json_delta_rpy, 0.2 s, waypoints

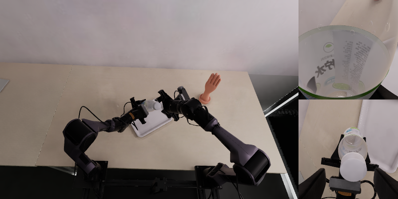R 282 -25 270, 45 48 -75, -52 -54 -66, 63. L 355 54 129, 75 -55 -35, -63 -47 -62, 59. Camera -113 28 951, 53 1 -85, 6 -100 3

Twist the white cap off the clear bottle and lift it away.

{"right": {"position": {"x": 7.0, "y": 9.4, "z": -23.5}, "rotation": {"roll": -0.4, "pitch": 1.3, "yaw": 0.2}, "grip": 0.64}, "left": {"position": {"x": -0.2, "y": 0.0, "z": -0.2}, "rotation": {"roll": 0.0, "pitch": 0.0, "yaw": 0.1}, "grip": 0.53}}
